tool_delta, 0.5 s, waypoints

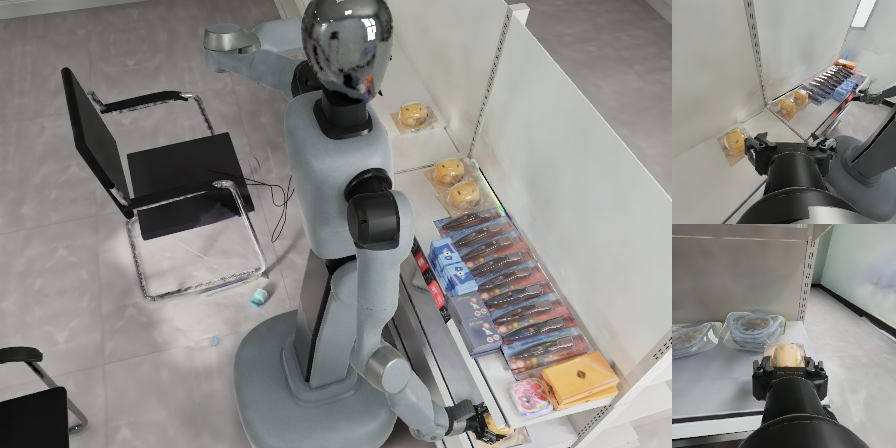R 480 1706 692, 80 58 19, 20 4 -98, 70. L 128 1220 1550, 66 67 -34, -46 1 -89, 102. Camera 1432, 0 76 65, 100 0 0

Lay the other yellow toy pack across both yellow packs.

R486499469500500500493 L500500500
